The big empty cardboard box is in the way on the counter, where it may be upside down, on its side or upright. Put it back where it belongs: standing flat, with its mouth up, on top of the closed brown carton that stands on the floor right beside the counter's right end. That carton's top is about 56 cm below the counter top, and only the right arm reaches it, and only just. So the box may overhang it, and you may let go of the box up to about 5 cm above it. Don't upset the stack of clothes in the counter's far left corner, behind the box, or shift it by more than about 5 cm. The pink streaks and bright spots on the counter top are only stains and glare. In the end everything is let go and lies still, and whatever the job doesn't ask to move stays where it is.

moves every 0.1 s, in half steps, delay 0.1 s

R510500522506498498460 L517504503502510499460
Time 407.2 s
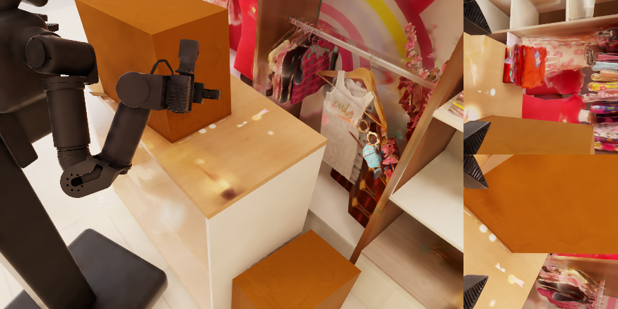C544 R476654478509556582599505486103e415665400 L329653598571527565567500426103e271676488

R521500544510498498460 L532508507501518497460
R530498572516496499460 L551512506499526498460
R534496588519496496460 L567506505502534496460e451484556
R539494602524494496460 L576506501502538496460e451482566
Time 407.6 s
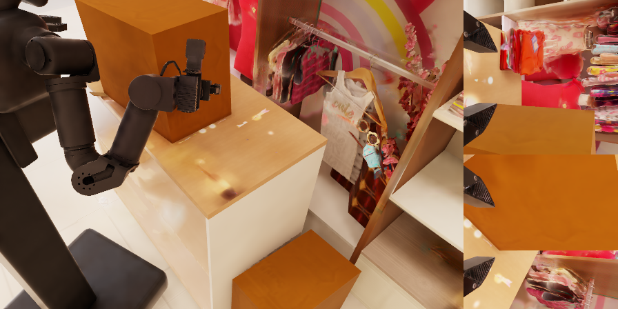C544 R481654488509550586599504487061e417668406 L337654598581525554556499417062e268675493

R542494610525494495460 L575514499500538500460
R542492612524494496460e527520567 L583506493502538499460
R540492614524496496472e527516567 L583502493502538496470
R536492597520496498487 L571502494502534496484
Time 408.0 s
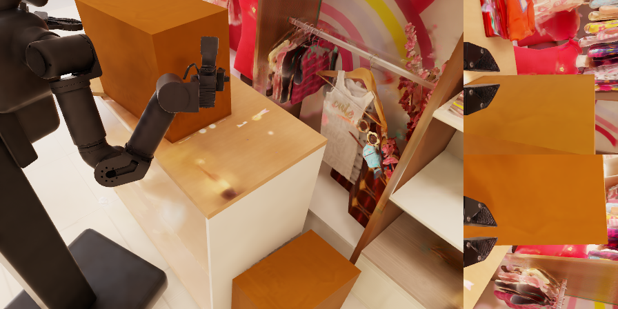C544 R491653510509534594600501490007e423673419 L353656597593523530531499405009e261672507

R528494585519496499500 L559502498502528499500
R524494566513498498500 L547500497503520501500
R515496553510498500500 L535498498503516501500
R509496528 L519498499502510499500
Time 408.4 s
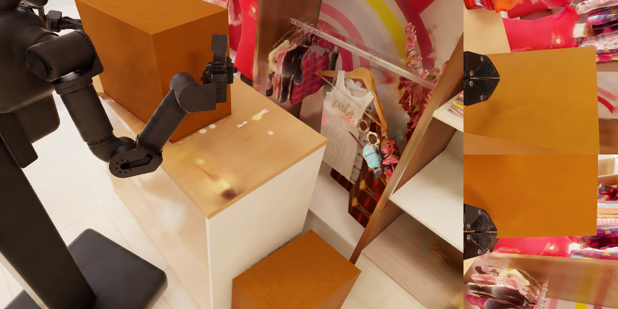C544 R497652527507522597600500493000e426675430 L365657595597522511511500401000e262671519

R502500510 L507498503
hold
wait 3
R489500515 L511500485
R477500530 L524500468
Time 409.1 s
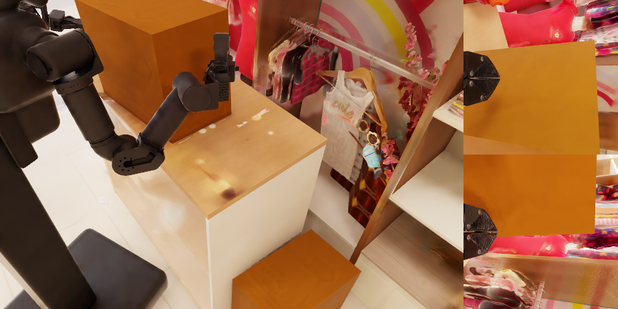C544 R497652528507522597600501493000e426675432 L366657596597521510510500401000e263671521

R470498533 L527502462
R473496531 L525504466
R491498528 L512504472498498501500
R508498529501496497500e523490501 L503502476498496501500
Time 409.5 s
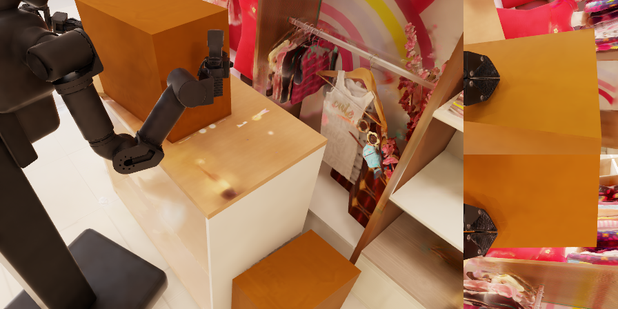C544 R493652535507522597600501492000e426676435 L371657589597521511511501401000e264672517

R522498538e539484507 L498502470500494500500
R526500548500494500500 L499502460499494498500
R527498564501492502500 L502504450497494499500
R530498574500490500500 L503504444497492499500
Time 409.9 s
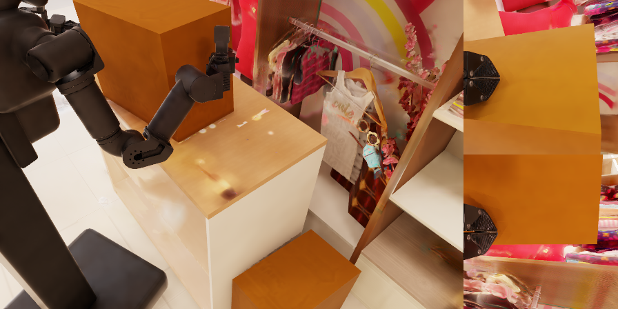C544 R498652543505521598600500495000e432673438 L371656584597521515515501401000e263673511

R528496578500488500500 L507502439497494499500
R525494578500488500500 L508504438497496499500
R522496580500486500500 L513504435497496499500
R520496581500486500500 L518502434
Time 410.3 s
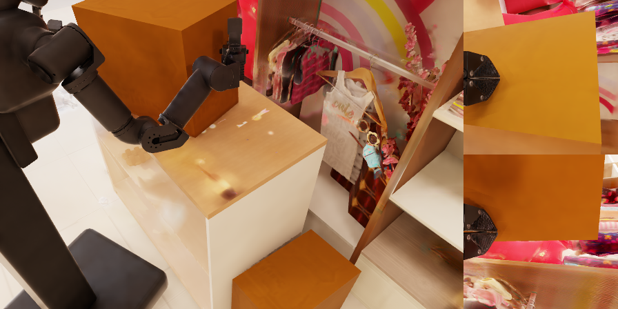C544 R505652558499521598600500501000e442667448 L372657574595521521521501402000e262673499

R517496581500486500500 L522502434497498499500e479482456
R514494583500484500500 L525502434e474478462
R507494570500486500500 L525502434
R503492557501488502500 L522502448
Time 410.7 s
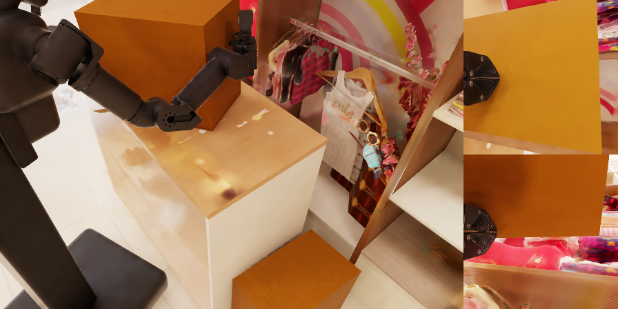C544 R509653573490522597599500510000e450659459 L375657563595521524524501403000e260670491

R497494531501492502500 L514500468
R494496512 L506500484
R492498503 L503498493
R492498503 L501498494
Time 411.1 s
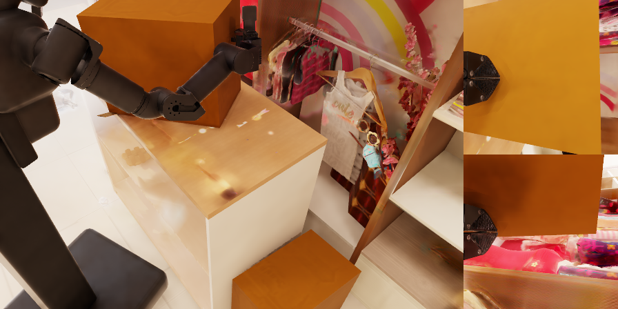C544 R510652579487521597599500514000e452654465 L378657559595521523523500403000e259669489

R492498503 L501500494
R492498503 L501500494
R494500502 L501498494
R494500502 L501498494
R494500502 L502498496
R494500502
R494500502
R496500501
R496500501
R494500502
R494500502
R496500501
R506500477 L496508519503504505500
R516500453500500500500 L491518540507508510500
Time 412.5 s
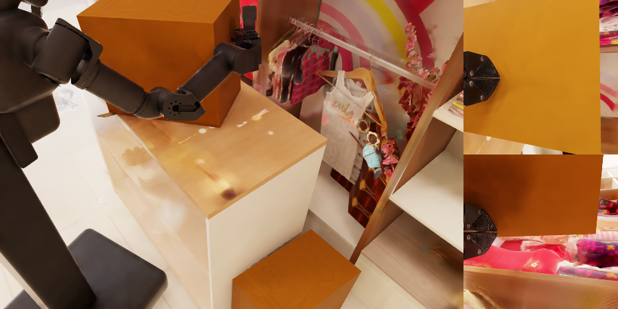C544 R510652578485521597599500515000e452655462 L378657559595522521521501402000e258669493

R533500418500506500500 L483522570511506519500
R546500395499510498500 L477518586514506524500
R538502376499512498500 L486500588519508528500
R525504368498512501500 L494494587518508533500
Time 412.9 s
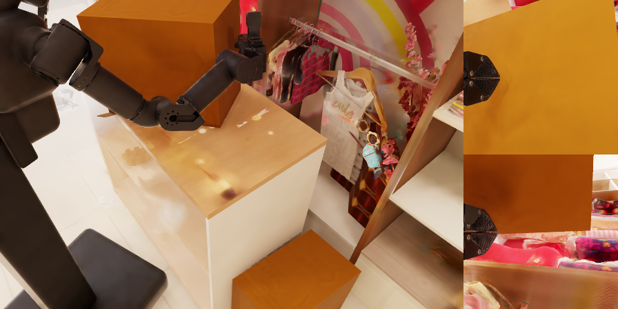C544 R514650559488520597599500512000e451658452 L374663572591537516513510401000e258668513

R505510363497512499500 L513476581518508533500e515450679
R490508363499512498500 L524466583516508530500e530432676
R472510366499510498500 L530458596510512522500
R462512368497510499500 L534458605503514515500
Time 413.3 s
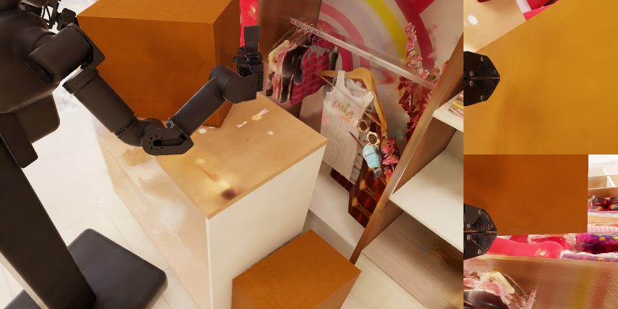C544 R512650536493520598600500507000e445665436 L377661584583554512503518402000e261660540

R445510382497512499500 L537462623494516499500
R433510396497512499500 L538466635487520485500
R414510433497510499500 L548486625481516472500
R407510460497510499500 L569492606478512462500
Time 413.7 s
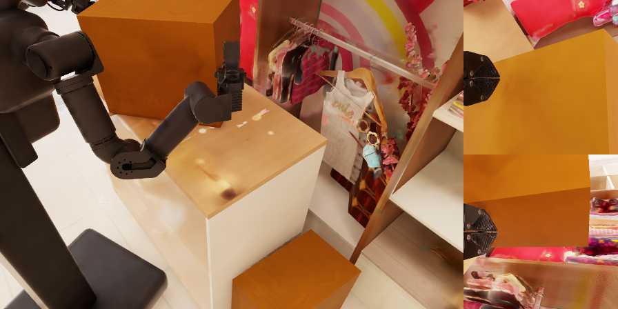C544 R498652516498520598600501502000e428672423 L385656606586551495487511401000e270650558

R417506482499508498500 L584500565479508463500
R437506490499508498500 L592500541483504468500
R459504494497506499500 L579496518488504476500
R474504494 L564498512491502484500
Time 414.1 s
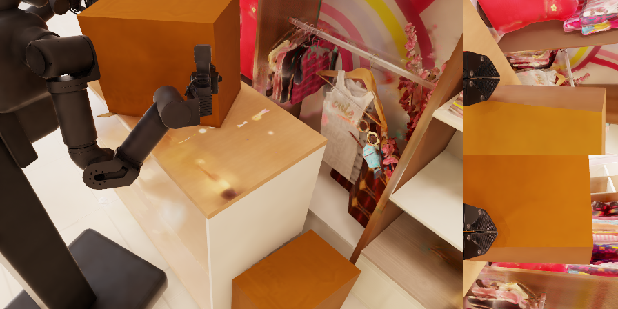C544 R480653513502521598600501498000e412676418 L403656618595526483482501402000e288654562

R491502494 L535494508496500491500
R504502495e495494482 L512496504
R509502496e500494483 L499496506
R510504493 L499496506
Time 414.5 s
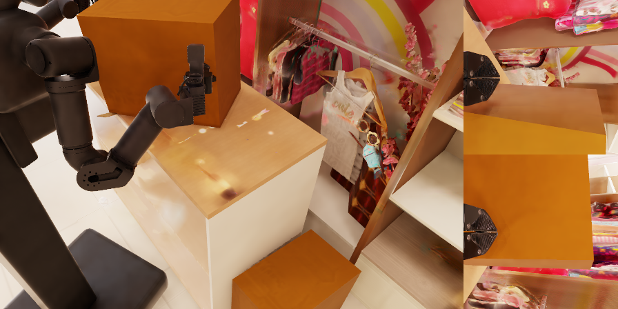C544 R478653513502521598600501497000e409676417 L407656618596522482481500402000e294655562

R510502493 L499496506
R509500496 L499496506
R506502498 L501498504
R503502498
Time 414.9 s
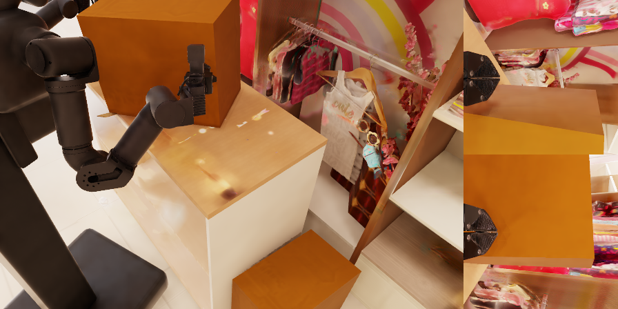C544 R479653512503522598600500496000e410676416 L407656618596521482482500402000e294655562

hold
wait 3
R505500518 L496500481
R509500538 L493500461
R504498541 L490504458
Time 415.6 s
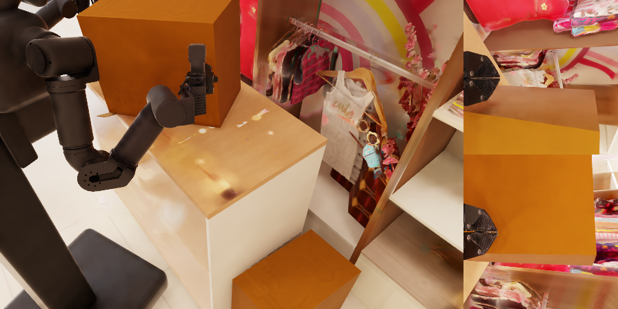C544 R480653514504522597600500495000e411676417 L407655617596521483483501402000e293656561

R501498533 L489508466
R510498525e521492495 L488508472498498501500
R519498521500500500500e526490492 L486508476
R528502527500500500500 L481508469498494501500
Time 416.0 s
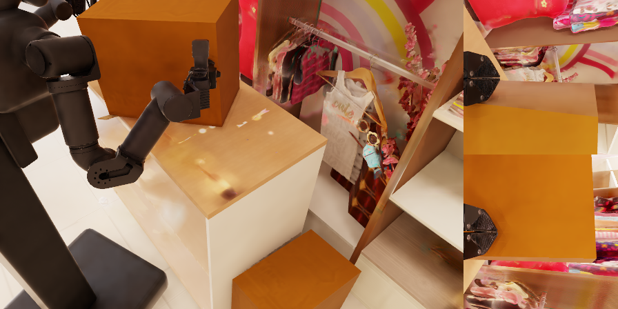C544 R483653520505522597600500495000e417675419 L405655611597521485484501401000e287659557

R537500535 L477508467498490501500
R545498544500502500500 L472510453498488501500
R551498549 L469512448498486501500
R550496555502502499500 L469512438498488501500
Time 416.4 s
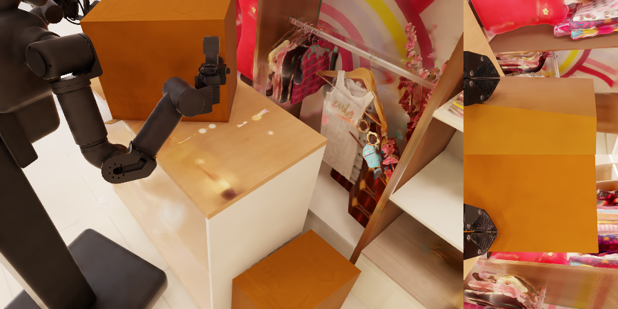C544 R493653528506522597600500494000e425674424 L400654605598521495495501400000e280663550

R550496558 L473512436497490502500
R544496560501500502500 L476512434497490502500
R542496561501502502500 L479512434498490501500
R540496565 L484510428498490501500
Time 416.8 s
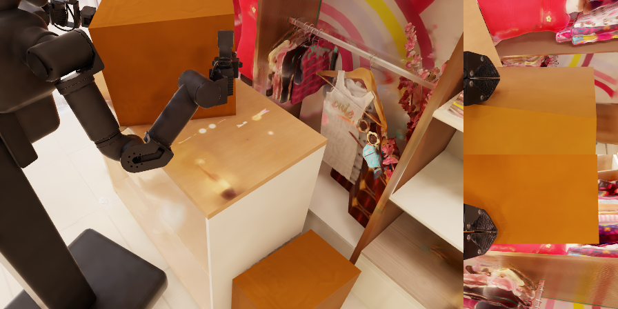C544 R503654539509522597600501491000e434671432 L395654594598521505505502400000e272668539

R537496567 L487510426497492502500
R532494570 L492508422496494501500
R530494572 L495508426497492499500e493524434
R524494573 L500508422497494499500e496522435
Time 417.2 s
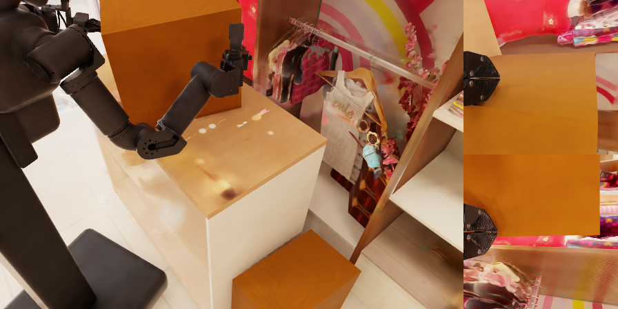C544 R510654551509522597600501491000e441668440 L393655583597521512512501401000e268671530

R523494574 L503506420497494499500
R516494565 L505506431
R510494554 L507508439496498501500
R503496529 L505508465
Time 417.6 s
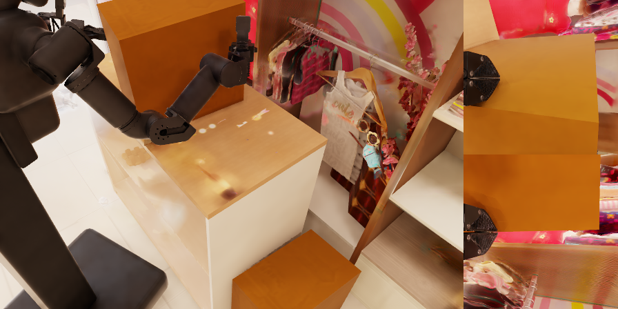C544 R516653564509522597600500491000e446664450 L394655570596521518518501402000e267674519

R496496512 L504504478
R493498505 L500504490
R493498505 L502504492
R493498505 L502504492
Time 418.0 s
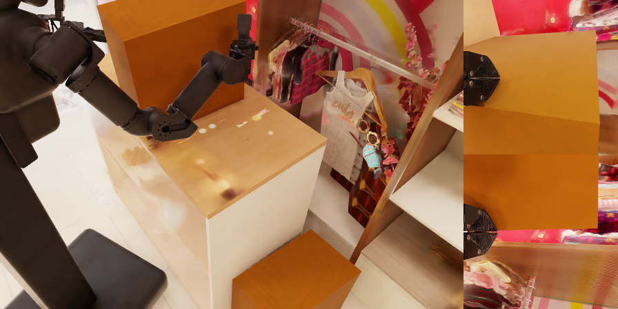C544 R516653566509521597600501491000e447663452 L394655568596521518518500402000e267674517

R493498505 L502504492
R495498503 L502504492
R495500503 L503502493
L501502494
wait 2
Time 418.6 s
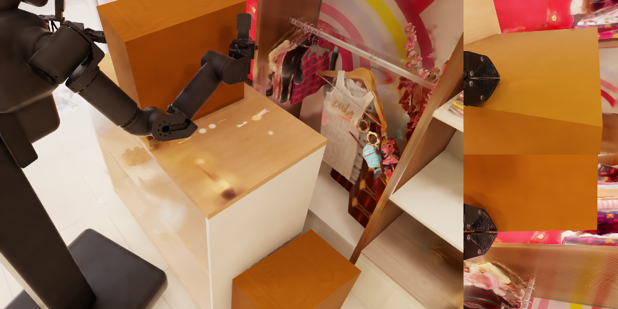C544 R515653566509521597600501491000e446664452 L394656568596521517518500402000e267674517

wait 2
R501496480501508504500 L494500516502498499500
R501494460498518508500 L488500532502498496500
R507492429497530514500 L479502561503494493500
R506490413500536517500 L472506575504490492500
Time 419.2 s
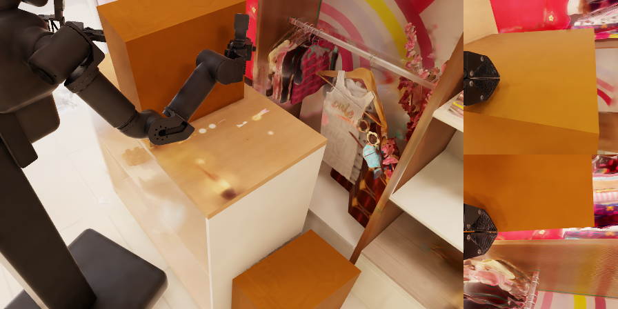C544 R514652559518524596598507480000e441667451 L393655572597517517517500402000e267674516

R485488415502538523500 L471508581503490491500
R467488425502540528500 L473510580504490488500
R445484436508528533500 L475510583506492484500
R430484441515516539500 L478514581504494481500
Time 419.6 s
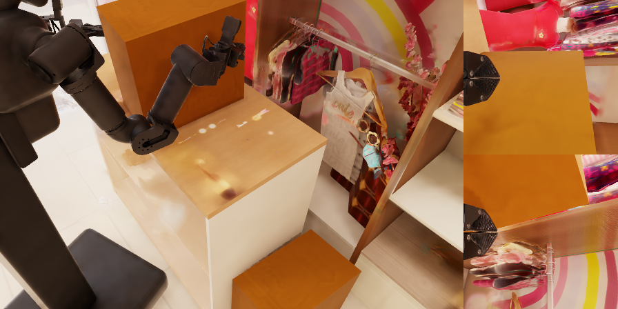C544 R509652546534528590588524459000e432673452 L389655585597508521521502402000e266674515

R431478436516504540500 L479514578502496482500
R467482462510498522500 L487506548500498490500
R458490439508492533500e539492405 L486502546503498491500
R434484422511486544500e540488389 L481498550504502485500
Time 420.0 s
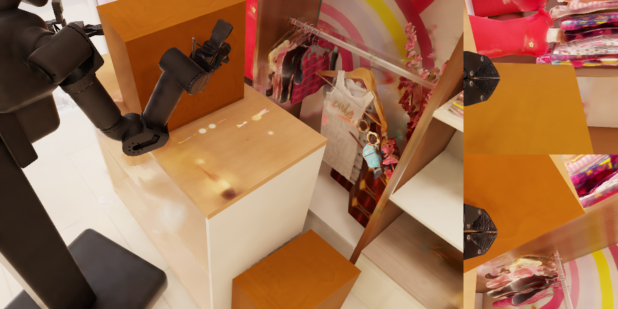C544 R497649541529527592581544461000e428675453 L386657596598497522522500402000e270676516

R412474408513478554500e535482364 L476506560503502486500
R394458393515472563500e529468321 L477500558503504486500
R383450381515468570500e520454294 L477498555501504487500
R385450380510470571500e510444293 L481498550502502489500
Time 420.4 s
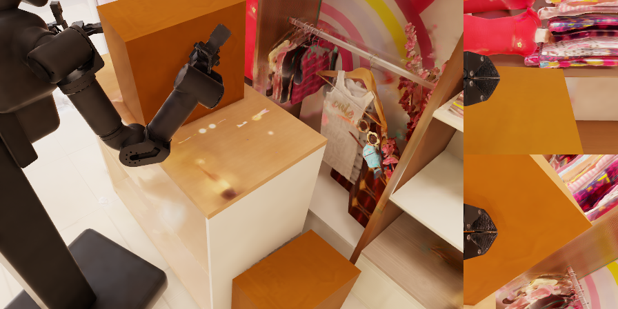C544 R484645535514524596576560474000e431673438 L382658604598487517517500401000e274677520

R394458389506472569500e501438312 L484498543503500491500
R417470409501476558500e495440350 L485498535502500492500
R447488437494484541500e496450396 L488496528501500494500
R486512473492496513500 L492496520
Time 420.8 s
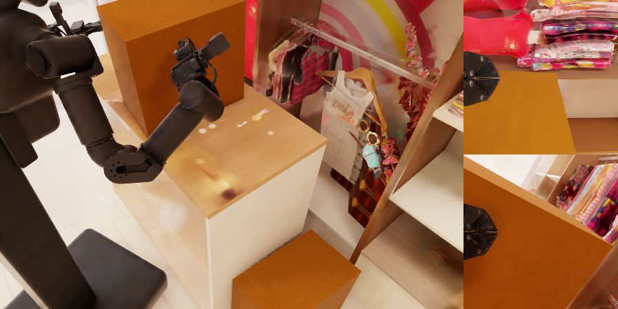C544 R466635519488518598553585491000e431666413 L379658610597481514514500401000e278677524

R502512492 L495496513
R506504498 L496496508
R506502498 L496496508
R506502498 L497496507
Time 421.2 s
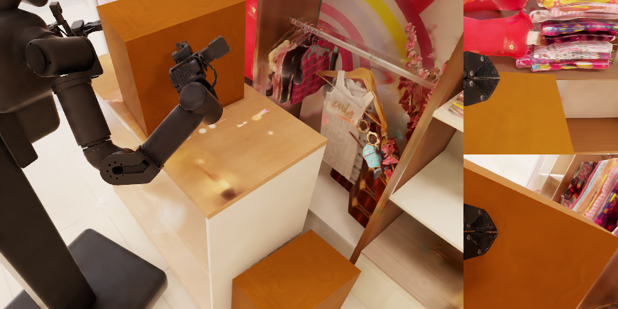C544 R464637517486519597550586490000e431664408 L379658612597480514514500401000e279677525

R506502498 L497498507
R506502498 L498498504
L498500504
hold
hold
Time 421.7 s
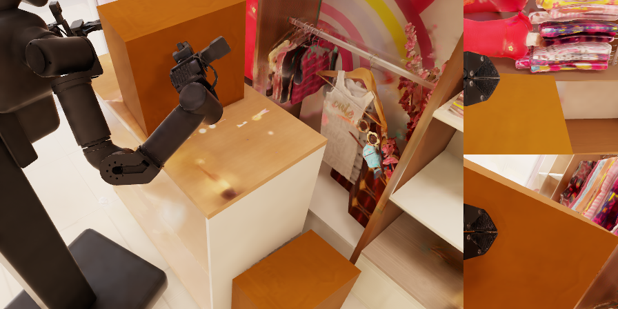C544 R465637517487520597550586489000e431664409 L378657612597480515515500401000e279677525

hold
R485508520
R470516541
R464498540
R472478529502498503500
R472466529501498509500e513488491 L500500500
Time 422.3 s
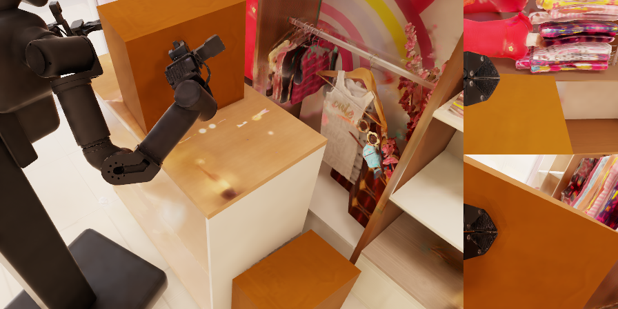C544 R461638523488520597550586489000e430666411 L378657612597480515515500401000e279677525

R466464536501498512500e518484490 L500498500
R454460546500496514500 L502498499
R447454554503496518500 L501500497
R439450562503496518500
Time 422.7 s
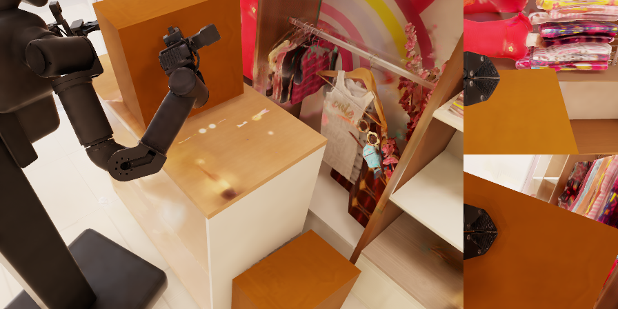C544 R455628532486517597539591489000e434664412 L378657612597480515515500401000e279677525

R435448567504496519500
R431450570504494519500
R431452572505494521500e541492545
R429454573505494521500e539492553
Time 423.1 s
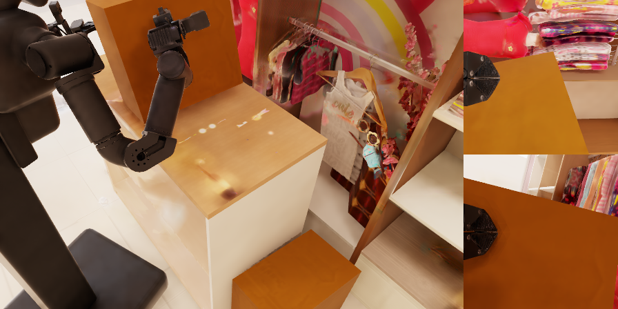C544 R445620545483513598526596491000e439664419 L378657612597480515515500401000e279677525

R427462573502494520500
R426464576502494520500 L499502503
R424466577504494519500 L498502504
R429470569505496518500 L494508509
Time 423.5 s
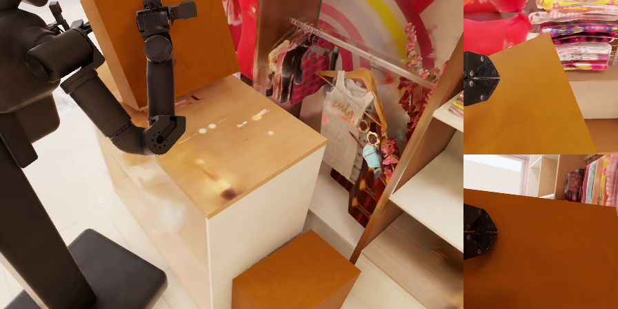C544 R432612563480509598509599493000e444664434 L378658612597480515515500401000e279677525

R434476563504496517500 L490510514
R447482547502494510500 L485514520
R462488536502496506500 L483516524
R495510506505498504500 L478524532
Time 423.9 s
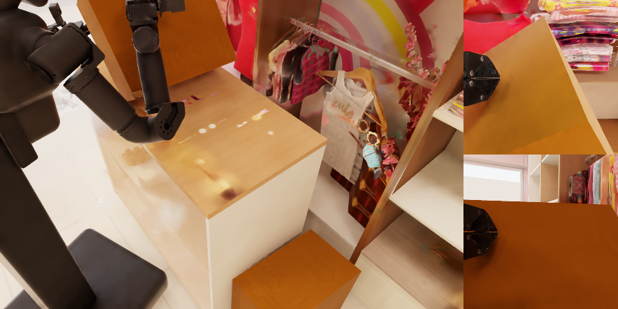C544 R423609572478506597502600495000e443667446 L376661614597480514515500401000e279677526

R513530481508496504500 L475530534
R543558463507500507540 L475534537
R550570453508500509540 L476536536
R558586440508500509540 L478532532
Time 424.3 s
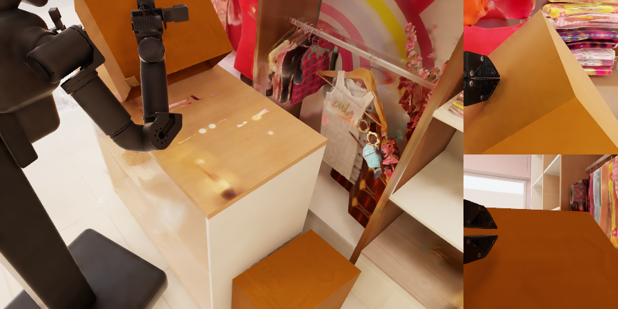C544 R426614567476497597499600503017e440668436 L371668621597480514515500401000e281676530

R562590432510500508532 L482530530
R565594428510500510521 L484528526
R563592427508500511511 L487526524
R561590423508500511500 L491520518
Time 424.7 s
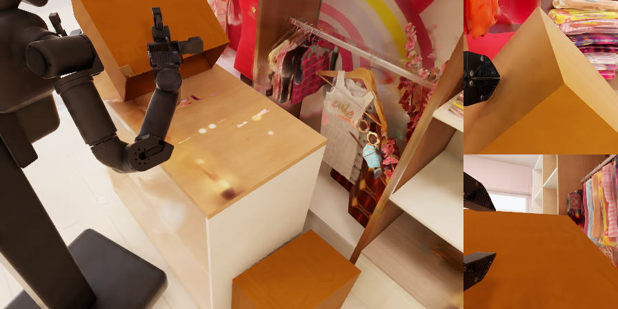C544 R438632552474484595492599514058e431667415 L367676626597481515515500401000e285675535

R558588423510500510500 L493514515
R549594427511500512500 L495510511
R541598430512500514500 L497508509
R512604455514498517500 L499502506
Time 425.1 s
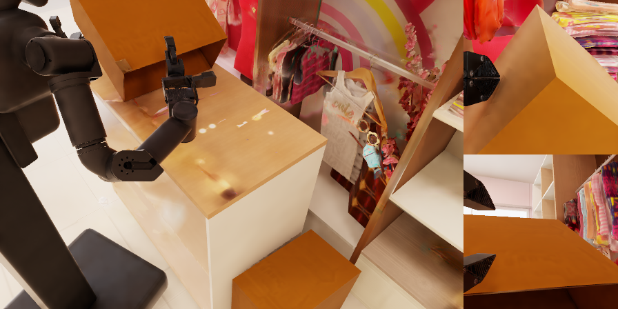C544 R447650536473473593485596523058e425667409 L365680628597481515515500401000e287674537

R488606476517498517500 L502496503
R461580510517496517500 L503494501
R452552533514498517500 L501494502
R455528536512496511500 L501494502
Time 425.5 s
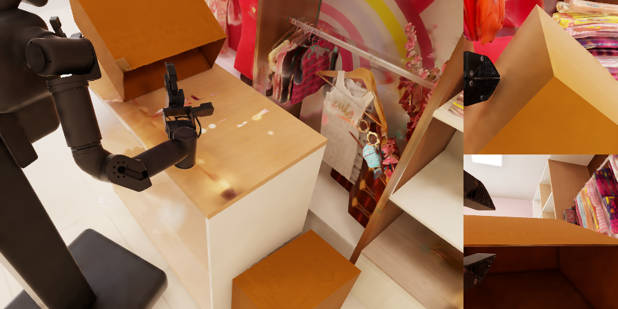C544 R441667536475461589475591533058e418673414 L365680629597481515515500401000e287674538

R463520531510496508500 L503494501
R481506518506498505500 L502496499
R492500506 L500496500
hold
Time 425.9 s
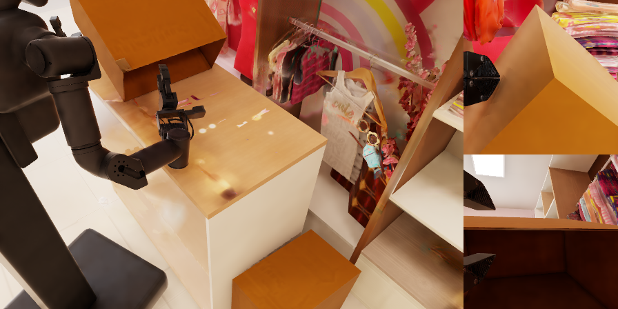C544 R436670540475456586471589536058e415676420 L365679629597480515515500401000e288673538

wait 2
R499488520506500505500
R497478538511500509500
R489462558514498510500
R487452570513498508500
